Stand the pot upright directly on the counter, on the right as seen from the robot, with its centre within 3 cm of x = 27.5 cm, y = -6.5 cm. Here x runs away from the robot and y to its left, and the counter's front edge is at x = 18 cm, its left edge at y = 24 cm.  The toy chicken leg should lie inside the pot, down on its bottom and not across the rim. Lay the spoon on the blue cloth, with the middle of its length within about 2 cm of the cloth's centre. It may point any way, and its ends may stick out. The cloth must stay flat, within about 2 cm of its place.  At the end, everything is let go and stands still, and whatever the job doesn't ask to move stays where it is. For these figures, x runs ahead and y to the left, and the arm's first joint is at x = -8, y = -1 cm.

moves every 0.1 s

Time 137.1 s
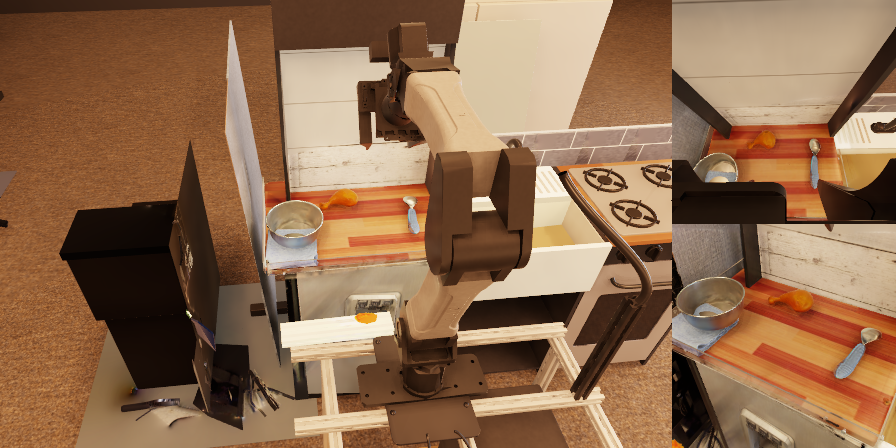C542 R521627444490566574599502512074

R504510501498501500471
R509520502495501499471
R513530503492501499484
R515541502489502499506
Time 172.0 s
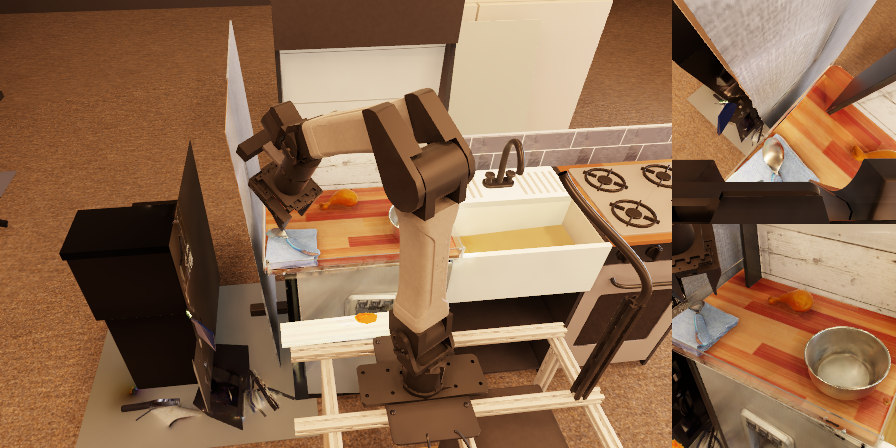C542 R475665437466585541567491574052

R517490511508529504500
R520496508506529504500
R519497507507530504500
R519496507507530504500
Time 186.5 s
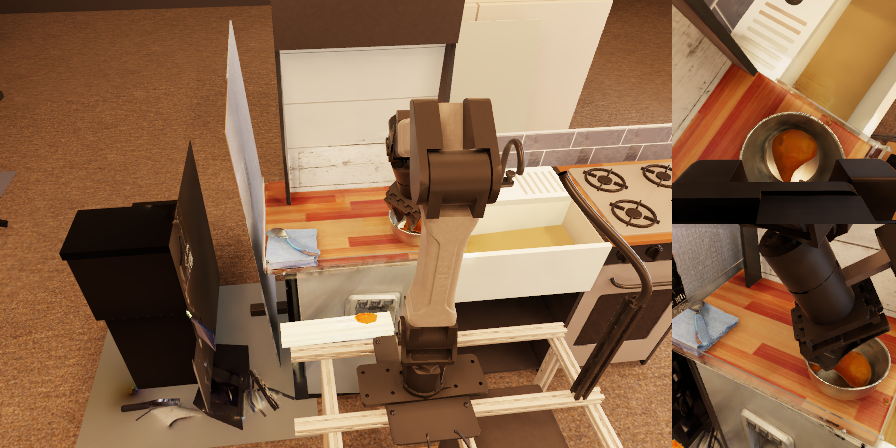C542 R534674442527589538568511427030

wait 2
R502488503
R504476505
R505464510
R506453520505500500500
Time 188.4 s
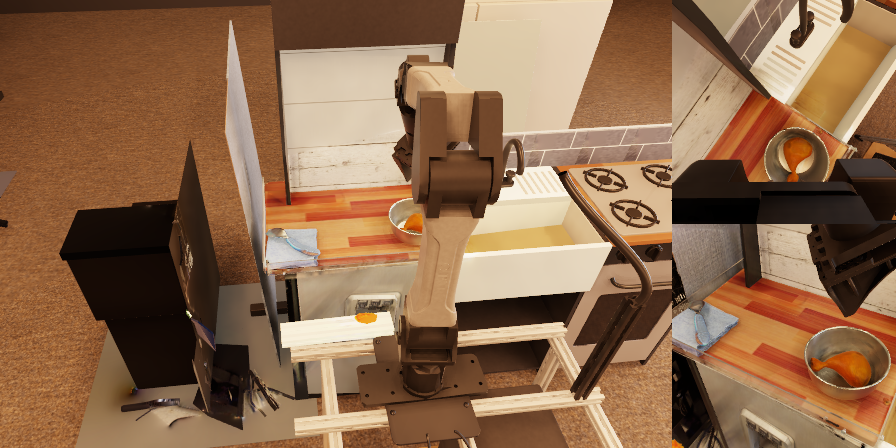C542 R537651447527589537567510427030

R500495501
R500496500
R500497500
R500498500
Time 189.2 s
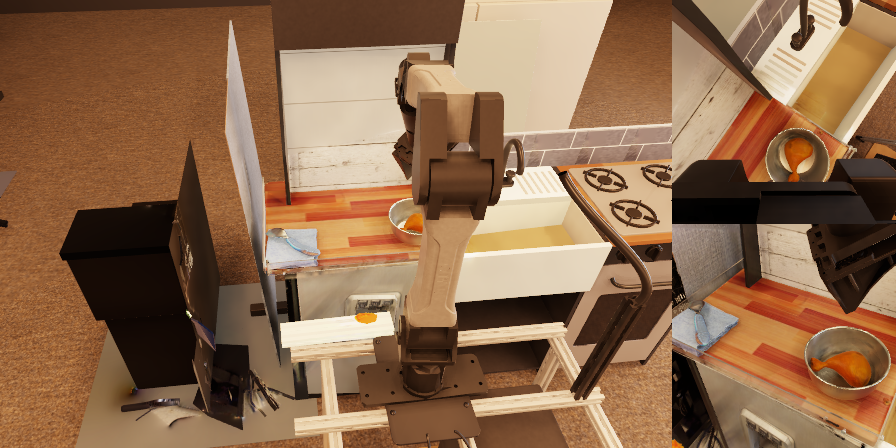C542 R537650447527588538567511427030

hold
hold
hold
hold
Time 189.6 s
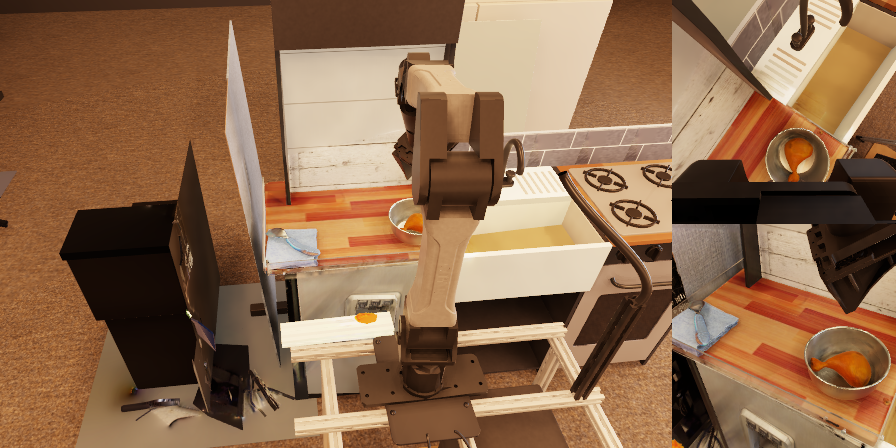C542 R537650447527588538567511427030

hold
hold
hold
hold
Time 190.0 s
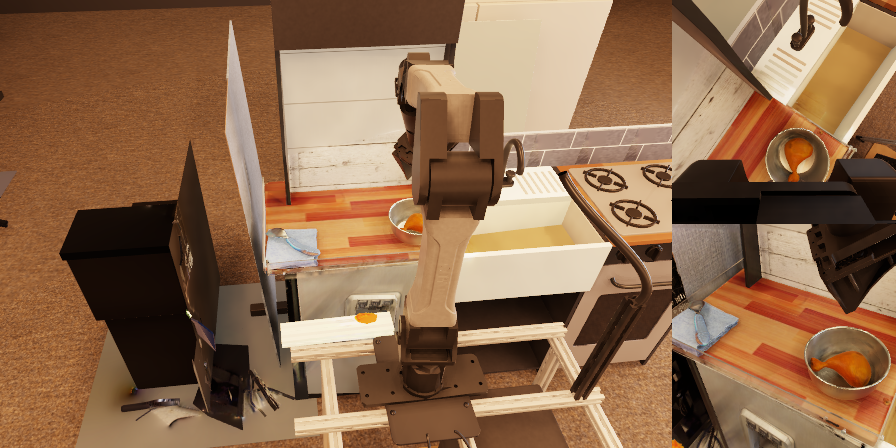C542 R537650447527588538567511427030

done
